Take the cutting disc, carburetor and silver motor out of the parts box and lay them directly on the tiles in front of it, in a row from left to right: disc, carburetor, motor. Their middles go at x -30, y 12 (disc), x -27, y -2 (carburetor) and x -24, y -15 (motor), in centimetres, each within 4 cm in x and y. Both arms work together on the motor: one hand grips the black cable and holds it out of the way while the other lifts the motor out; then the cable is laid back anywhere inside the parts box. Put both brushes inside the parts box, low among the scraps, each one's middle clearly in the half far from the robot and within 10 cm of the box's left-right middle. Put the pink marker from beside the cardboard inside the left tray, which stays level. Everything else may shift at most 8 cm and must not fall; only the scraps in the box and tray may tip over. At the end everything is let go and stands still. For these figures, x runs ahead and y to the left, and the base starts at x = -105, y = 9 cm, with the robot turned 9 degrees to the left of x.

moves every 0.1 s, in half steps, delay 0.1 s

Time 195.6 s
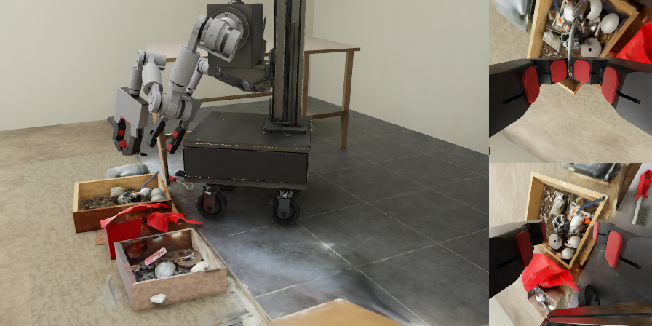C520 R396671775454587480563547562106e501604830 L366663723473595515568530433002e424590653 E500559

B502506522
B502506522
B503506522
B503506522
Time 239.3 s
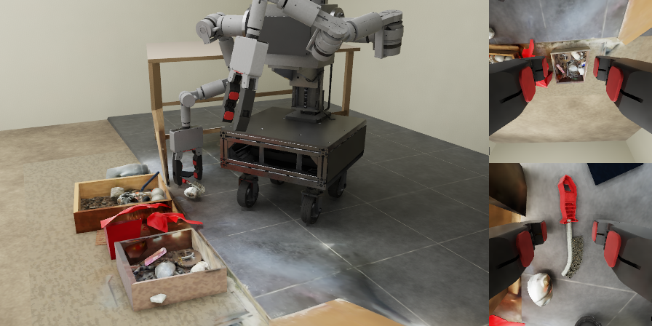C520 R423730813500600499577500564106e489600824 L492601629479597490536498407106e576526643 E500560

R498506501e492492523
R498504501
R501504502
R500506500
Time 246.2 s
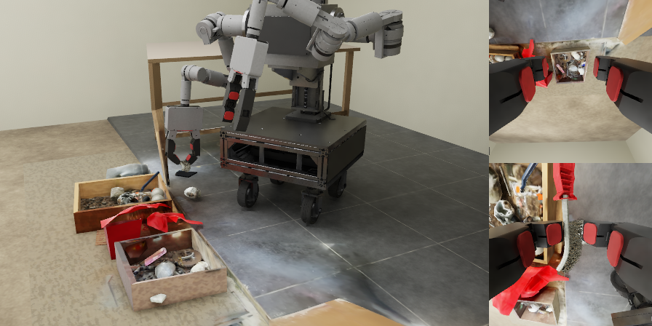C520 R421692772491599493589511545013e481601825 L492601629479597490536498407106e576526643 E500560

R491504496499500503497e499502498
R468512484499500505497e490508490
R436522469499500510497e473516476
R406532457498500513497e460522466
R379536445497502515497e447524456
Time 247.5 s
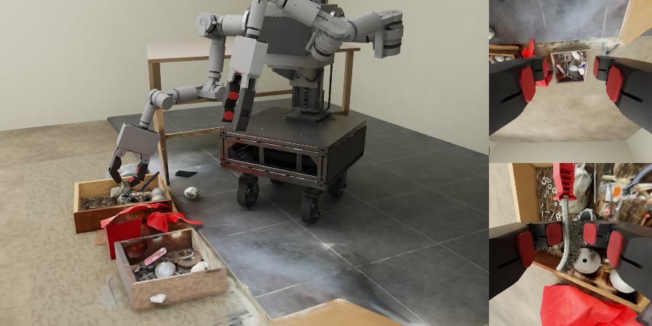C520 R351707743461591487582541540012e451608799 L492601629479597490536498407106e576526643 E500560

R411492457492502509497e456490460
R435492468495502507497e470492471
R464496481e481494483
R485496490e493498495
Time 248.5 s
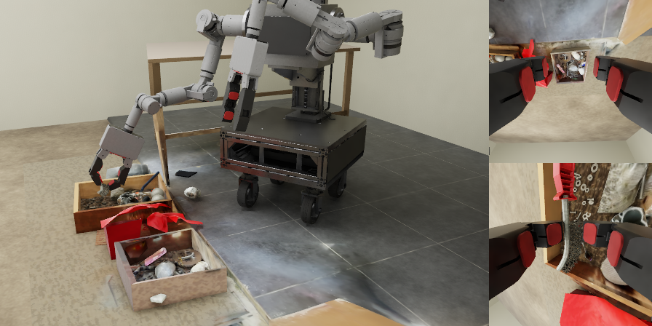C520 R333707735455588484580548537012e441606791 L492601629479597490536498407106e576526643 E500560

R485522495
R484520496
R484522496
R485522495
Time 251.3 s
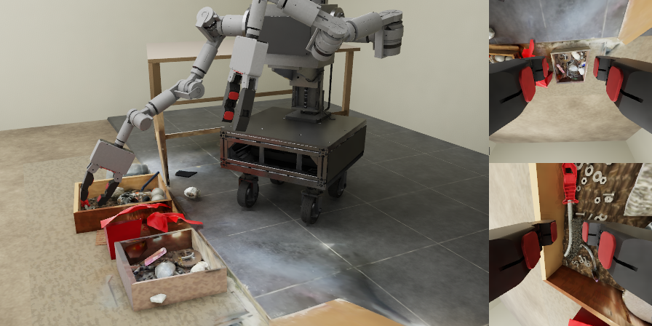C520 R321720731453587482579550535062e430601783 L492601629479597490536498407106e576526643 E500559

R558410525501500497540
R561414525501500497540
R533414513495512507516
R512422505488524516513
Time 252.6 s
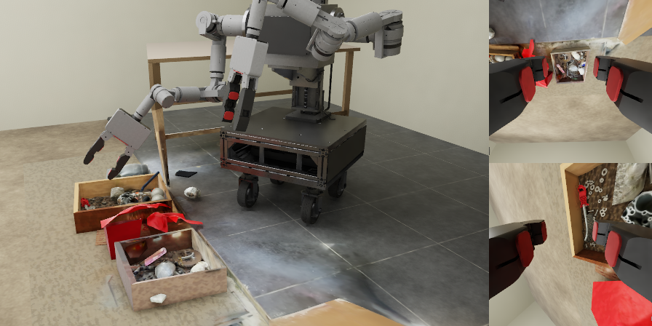C520 R332684734438577484576563513106e458609790 L492601629479597490536498407106e576526643 E500560

R542544550498528488500e519500494
R565560569496538484500e529500490
R582568582496546481500e534500487
R594568591498552480500e535498485
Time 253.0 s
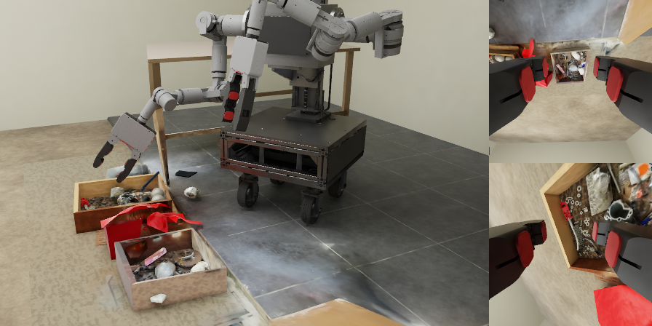C520 R342694746444583496583555492106e462609789 L492601629479597490536498407106e576526643 E500560

R603564595502554483500e537498484
R607556593503552485500e538496485
R602544585503548489500e537496488
R590530573505542493500e532496491
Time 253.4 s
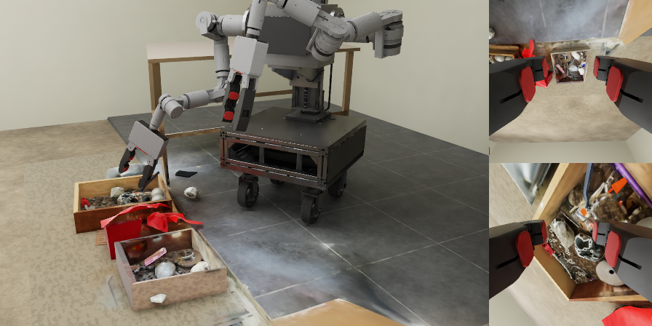C520 R363707767458589516579545459106e469608786 L492601629479597490536498407106e576526643 E500560

R570520554504532495500e523496492
R543510531502518496500e516498496
R516504512502506499500e505498497
hold
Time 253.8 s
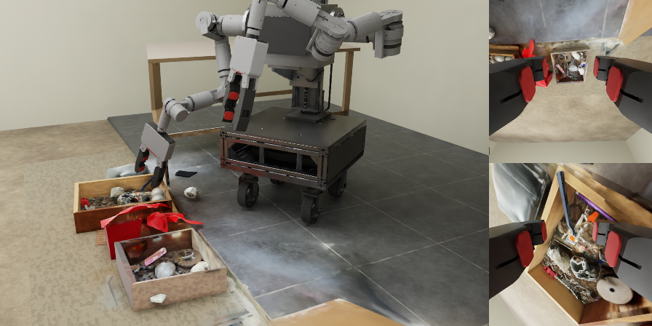C520 R376711777465590526571544445106e473608784 L492601629479597490536498407106e576526643 E500560

hold
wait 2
R498510501500502500482
R495522503500504500482
R493526504500506500500
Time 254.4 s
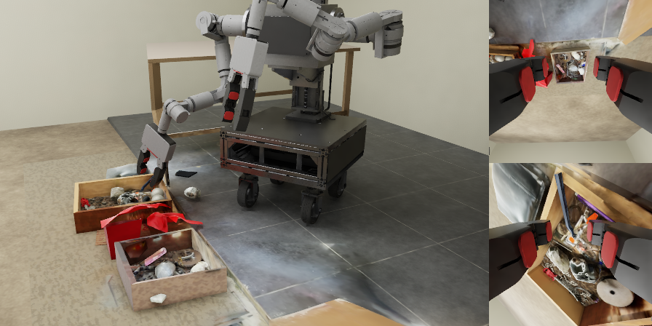C520 R376713777465590527571544445084e473608784 L492601629479597490536498407106e576526643 E500560

R495516503500504500507e476504523
R495516503500502500481e473504529
R496524505500504500482
R495526507
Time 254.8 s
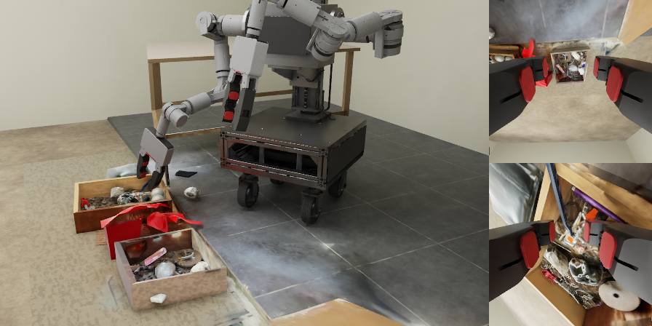C520 R375718777466590527569544443066e469609786 L492601629479597490536498407106e576526643 E500560

R495516503500502500506
R500500500500500500500 B500500500
R500500500
R497498506500502500505
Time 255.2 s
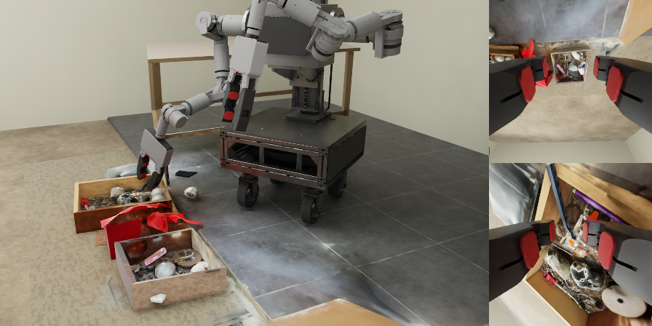C520 R374719778466590528569544442072e467609787 L492601629479597490536498407106e576526643 E500560

R500492500
hold
hold
R500500500500500500508
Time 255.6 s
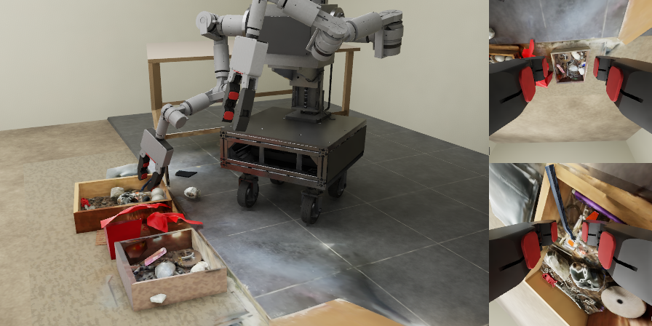C520 R375719778467590528569544442068e467609786 L492601629479597490536498407106e576526643 E500560

hold
hold
hold
R500500500500500500509
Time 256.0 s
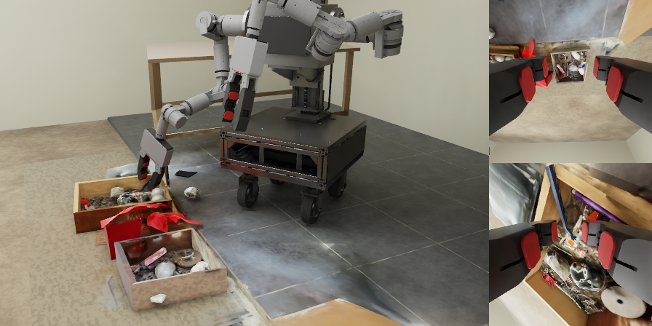C520 R375719778467590528569544442068e467609786 L492601629479597490536498407106e576526643 E500560

hold
hold
hold
R500498500500500500507
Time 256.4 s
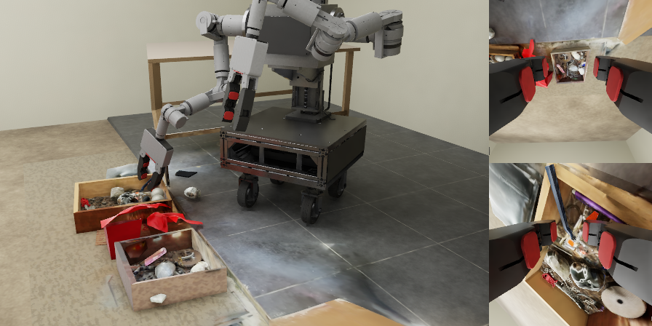C520 R375719778467590528569544442070e467609786 L492601629479597490536498407106e576526643 E500560

hold
hold
hold
R500500500500500500508
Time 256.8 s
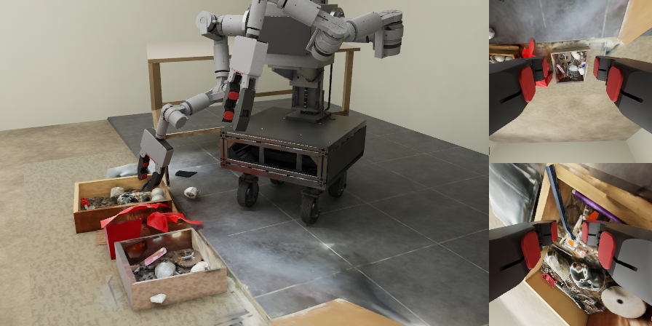C520 R375719778467590528569544442068e467609786 L492601629479597490536498407106e576526643 E500560

hold
hold
hold
R500500500500500500508
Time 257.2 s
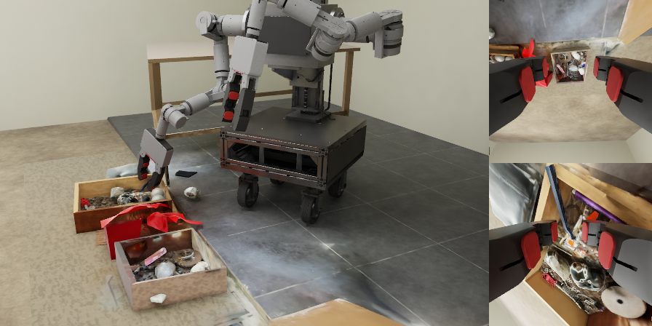C520 R375719778467590528569544442067e467609786 L492601629479597490536498407106e576526643 E500560

hold
hold
hold
R500500500500500500510
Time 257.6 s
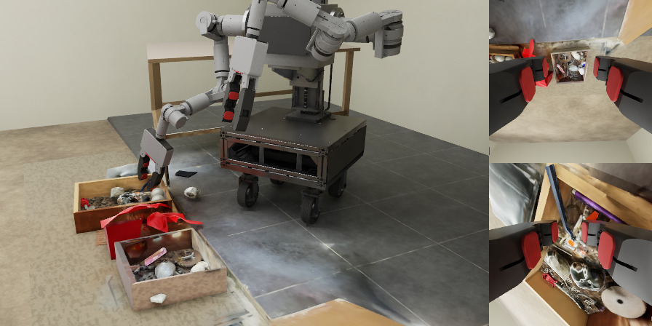C520 R375719778467590528569544442067e467609786 L492601629479597490536498407106e576526643 E500560

hold
hold
hold
R500498500500500500509
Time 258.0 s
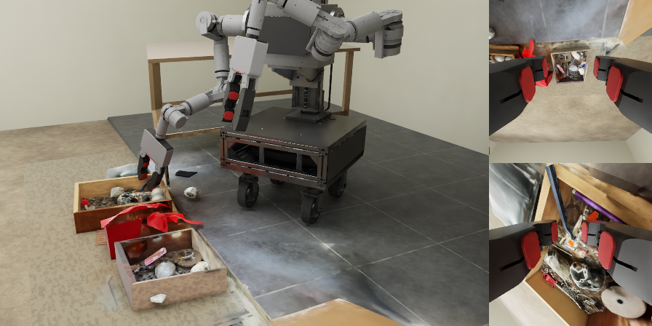C520 R375719778467590528569544442067e467609786 L492601629479597490536498407106e576526643 E500560

hold
hold
hold
R500500500500500500510
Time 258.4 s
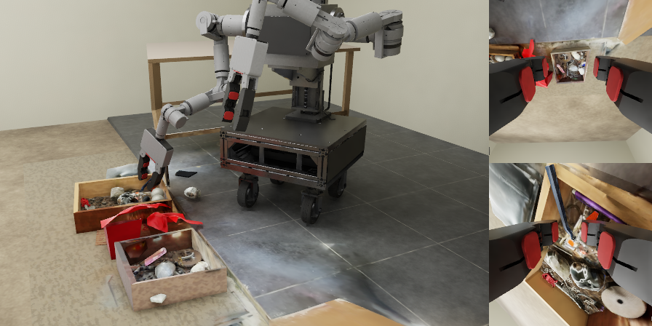C520 R375719778467590528569544442066e467609786 L492601629479597490536498407106e576526643 E500560

hold
hold
hold
R500500500500500500509
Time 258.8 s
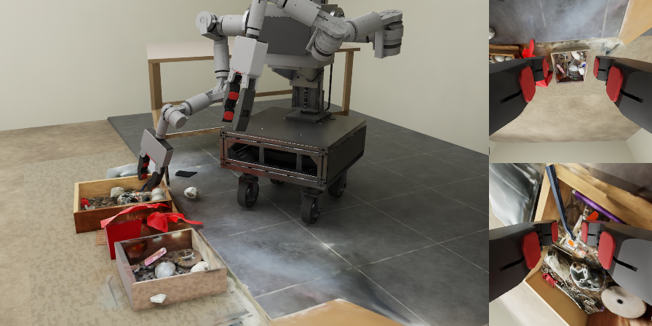C520 R375719778467590528569544442067e467609786 L492601629479597490536498407106e576526643 E500560

hold
hold
hold
R500500500500500500508
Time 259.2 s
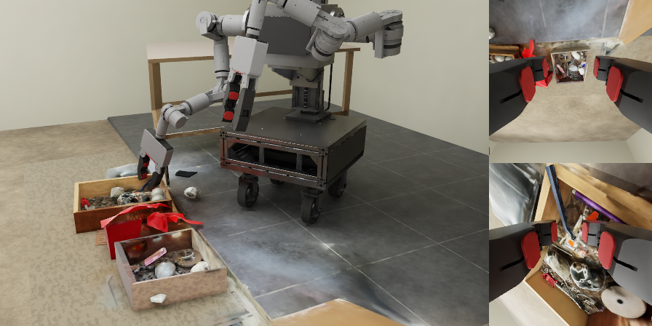C520 R375719778467590528569544442069e467609786 L492601629479597490536498407106e576526643 E500560

hold
hold
hold
R500500500500500500508
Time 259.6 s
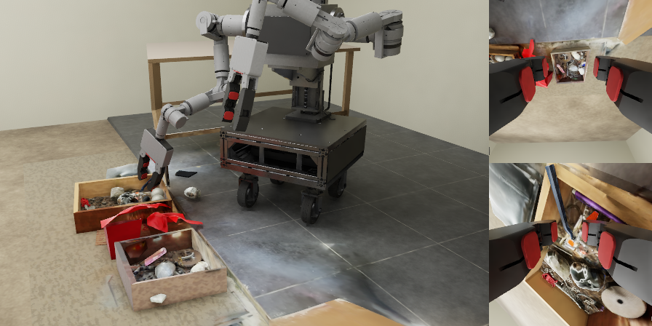C520 R375719778467590528569544442068e467609786 L492601629479597490536498407106e576526643 E500560

hold
hold
R500498500500500500505
R500498500500500500508
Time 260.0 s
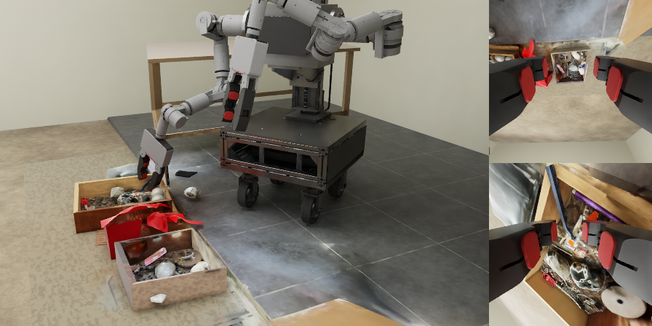C520 R375719778467590528569544442069e467609786 L492601629479597490536498407106e576526643 E500560

hold
hold
hold
R500500500500500500507
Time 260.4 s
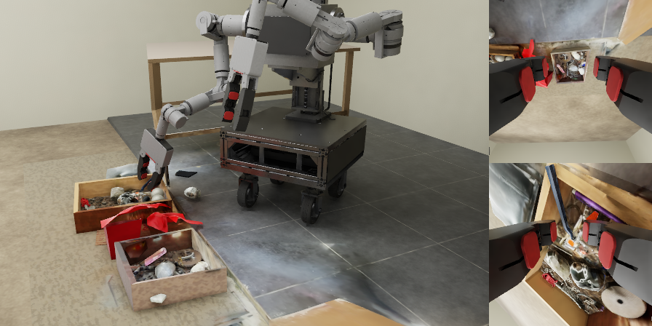C520 R375719778467590528569544442070e467609786 L492601629479597490536498407106e576526643 E500560

hold
R496506498501498502488
R493514495501496502493
R492518498500498500511
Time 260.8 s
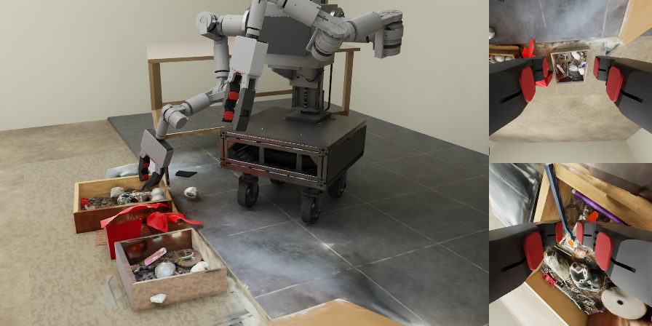C520 R375720778466590528569544442049e467609787 L492601629479597490536498407106e576526643 E500560

R491518505500500500493
R494518506500500500495e480502521
R494518506498500501494e479502524
R495518507
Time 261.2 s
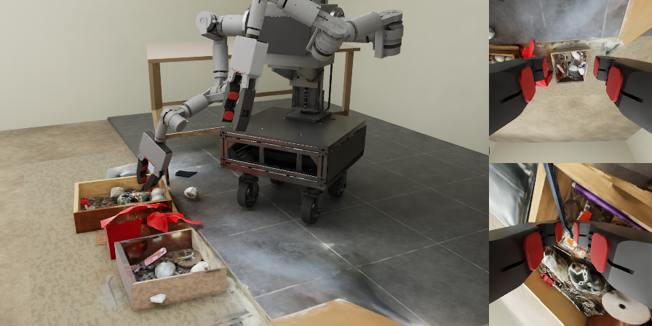C520 R372723778465590528569544443041e464609788 L492601629479597490536498407106e576526643 E500560

R494518506500502500495
R498514504500500500479
R498510504500500500480
R498506501500500500481e488500507
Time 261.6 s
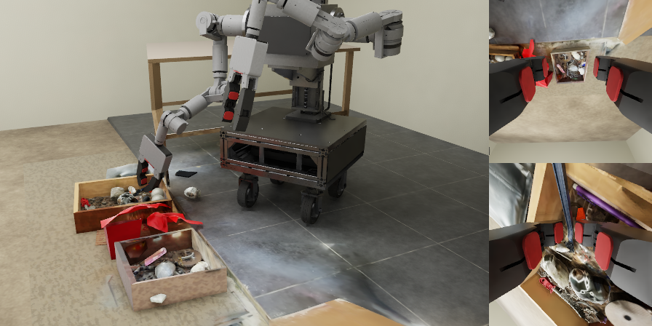C520 R372727780466590528569544443026e462609790 L492601629479597490536498407106e576526643 E500560

R498500501500500500486e490500506
hold
hold
hold
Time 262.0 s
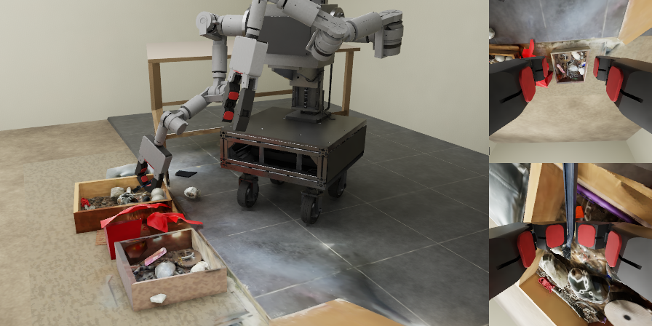C520 R371727779466590528569544443002e461609791 L492601629479597490536498407106e576526643 E500560

hold
R512458484
R521416469
R504410459491490501499
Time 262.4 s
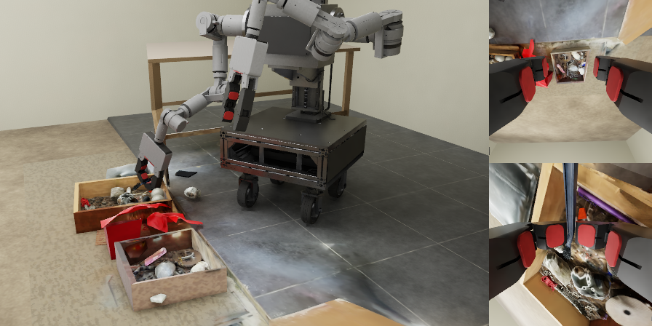C520 R373721779466590529569545443002e463609791 L492601629479597490536498407106e576526643 E500560

R482414453482480501499
R466418453480478502499e493500552
R461420451479476503499e478498554
R476454470488486502499
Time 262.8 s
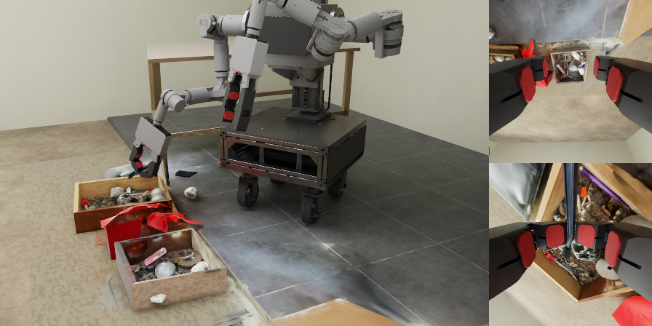C520 R368702766462592511576538448002e465609796 L492601629479597490536498407106e576526643 E500560

R495490496
hold
hold
hold
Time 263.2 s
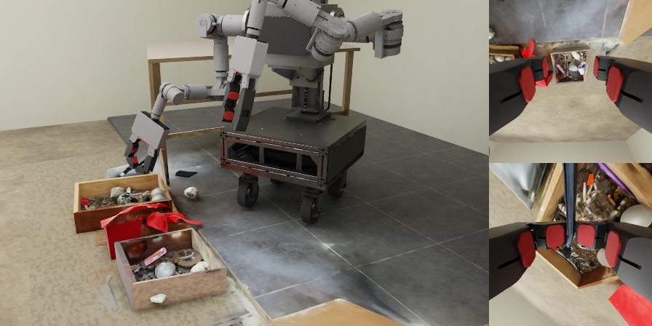C520 R365698765460591506577538449002e463609799 L492601629479597490536498407106e576526643 E500560

R493506488500496500499e494500497
R471522457496486500499e475500493
R446540422490478499499e455500486
R427548397486472499499e436498481
R413544384479472500499e426494480
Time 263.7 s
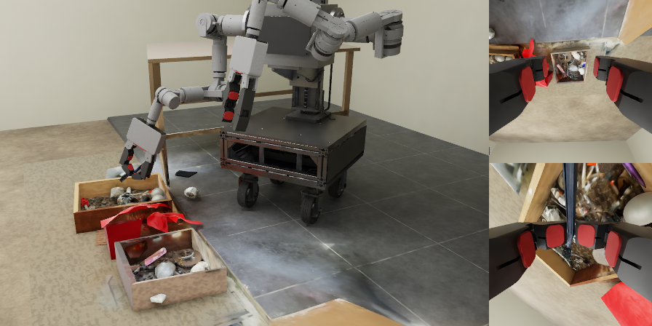C520 R359705754461592498584534458002e458609798 L492601629479597490536498407106e576526643 E500560

R409538386478476501499e425490478
R406522402477482504499e426486480
R412508419477488504499e435484484
R426500443481494506499e450486489
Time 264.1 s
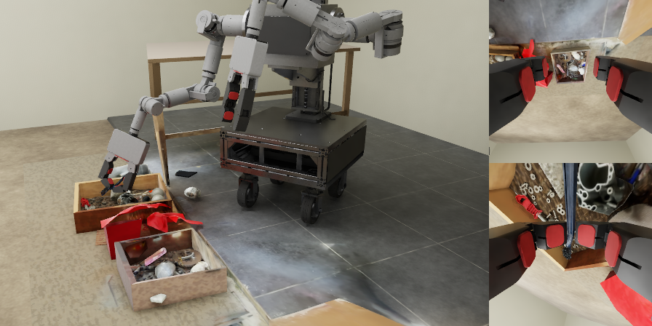C520 R341713732462590477590530467002e443607793 L492601629479597490536498407106e576526643 E500559

R453496467489498504499e472490495
R481496488e488496495
R496498498
hold
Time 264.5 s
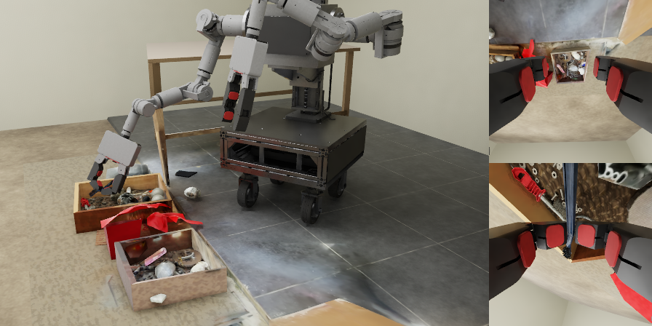C520 R332712725460587470590529467002e437605792 L492601629479597490536498407106e576526643 E500559

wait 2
R495510499
R491522496
R490526494
R487522494
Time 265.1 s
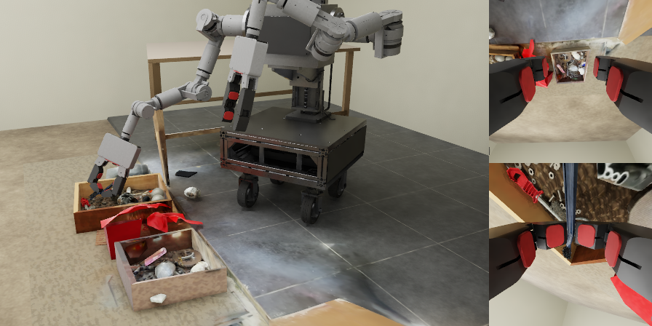C520 R332716725461587470590529467002e435604790 L492601629479597490536498407106e576526643 E500559

R488522495
R488524495
R490522494
R490520494
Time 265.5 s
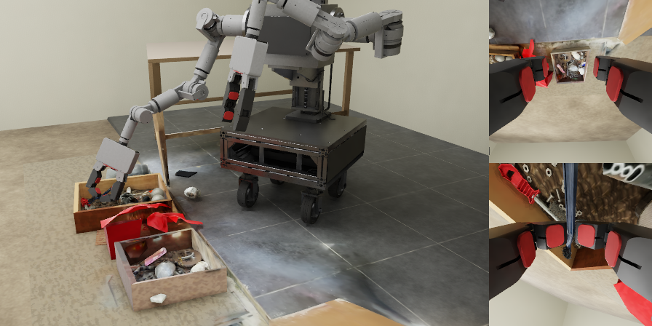C520 R330721724461587470590529467002e432603788 L492601629479597490536498407106e576526643 E500559

R490522494
R494518497
R496514498
R497514499
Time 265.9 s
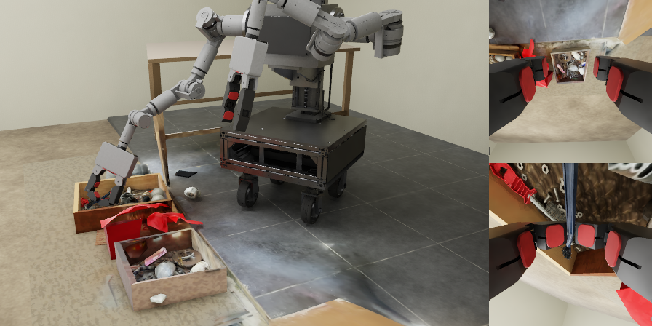C520 R328726723461587470590529467002e429601785 L492601629479597490536498407106e576526643 E500559

R497506499498500501514
R499498498498500501511
R500496500500500500524
R500496500500500500523
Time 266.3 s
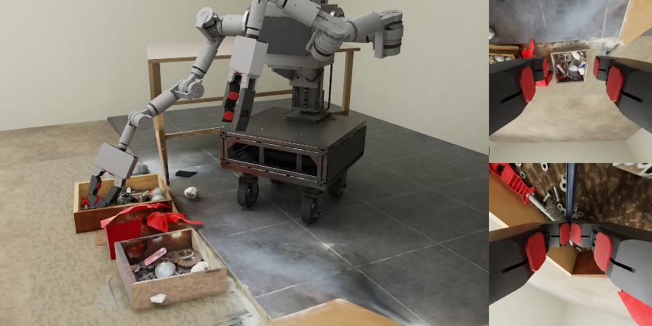C520 R327726722460586469590529467015e428601784 L492601629479597490536498407106e576526643 E500559

R505490504500500500511
R511484507500500500513
R527452519500500500511
R540420530500500500510
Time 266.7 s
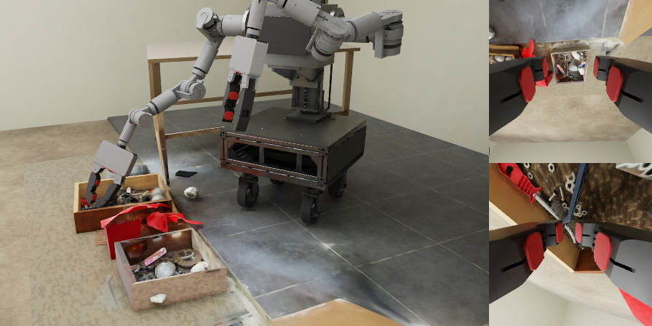C520 R327721724459586469589530466040e431602788 L492601629479597490536498407106e576526643 E500559

R549412537502500499540
R548412535502500499540
R528452521499500498532
R509494508499500498522
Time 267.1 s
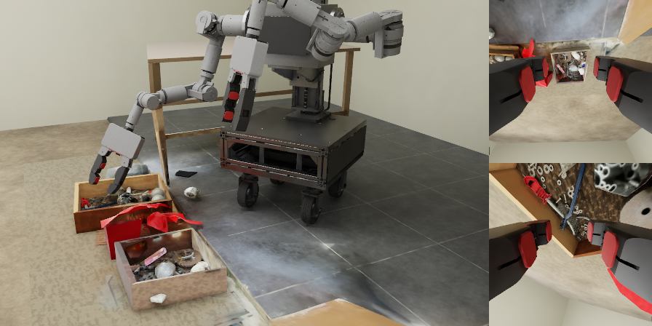C520 R335703730459586469589530466094e442606798 L492601629479597490536498407106e576526643 E500560

R503502501500500500505
hold
hold
hold
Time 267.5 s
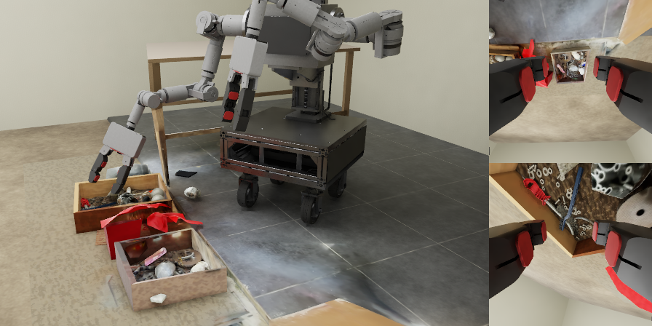C520 R337703731460586469589530466106e442606798 L492601629479597490536498407106e576526643 E500559

hold
R517506486504496495500e490496490
R559524454511484482500e465490467
R607538438519472468500e440478447
R627526448525466463500e426466436
R619508487530468464500e426460436
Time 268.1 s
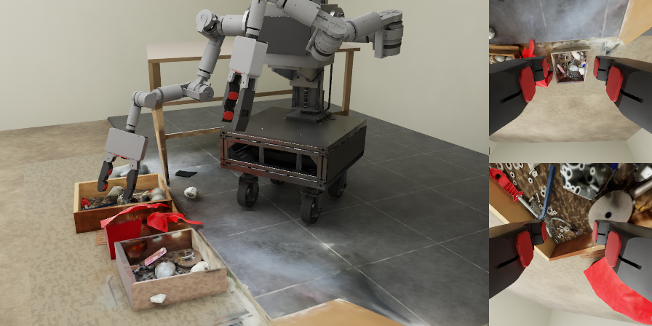C520 R354710722480594474597516483106e434603792 L492601629479597490536498407106e576526643 E500559

R588488516528474472500e439460445
R550484520520484482500e462472466
R518492508508494493500e482486485
R503498501
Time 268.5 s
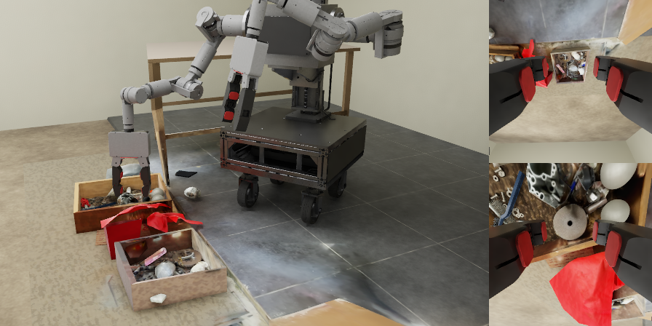C520 R371709723500599489600500500106e423597781 L492601629479597490536498407106e576526643 E500559

hold
hold
hold
R502506499
R502512499
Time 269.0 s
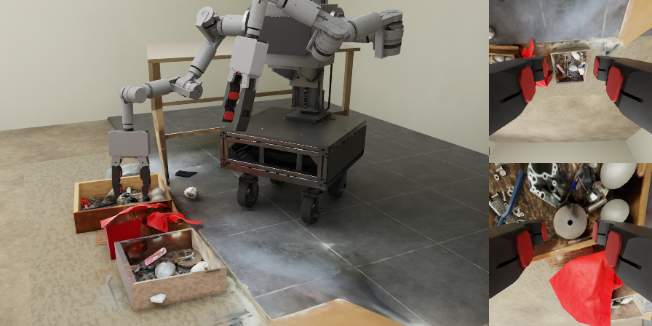C520 R370709722500599489600500501106e423596781 L492601629479597490536498407106e576526643 E500559

R501514497
R501514497
R501512497
R501510497
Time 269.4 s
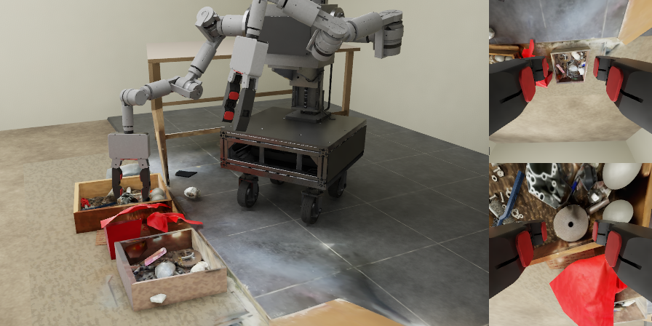C520 R370712723500599489600500500106e423596781 L492601629479597490536498407106e576526643 E500559

R499510498
R500508500
R501506497
R501508497
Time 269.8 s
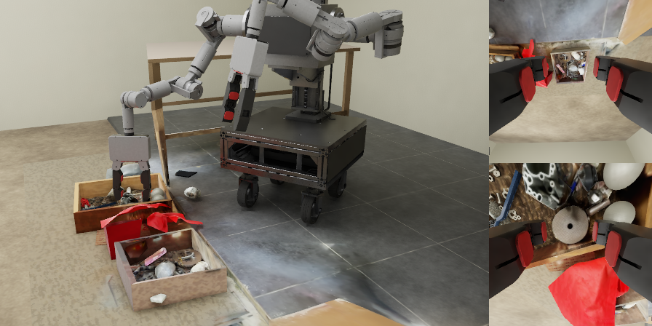C520 R371714723500599489600500500106e423596780 L492601629479597490536498407106e576526643 E500559

R500508500
R500506500
R502504499
R501506497
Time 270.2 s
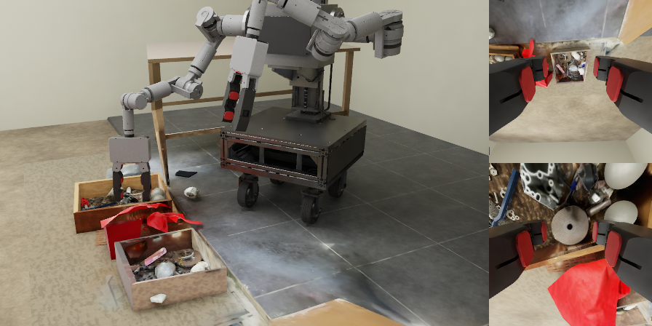C520 R371716723500599489600500500106e423596780 L492601629479597490536498407106e576526643 E500559

R499506498
R500506500
R500506500
R501506497
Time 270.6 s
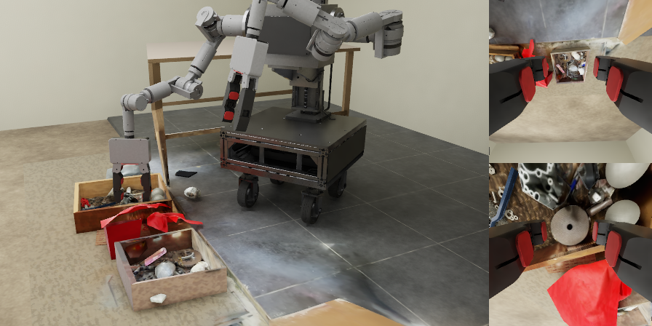C520 R371717723500599489600500500106e423596779 L492601629479597490536498407106e576526643 E500559

R501506497
R500504500
hold
hold
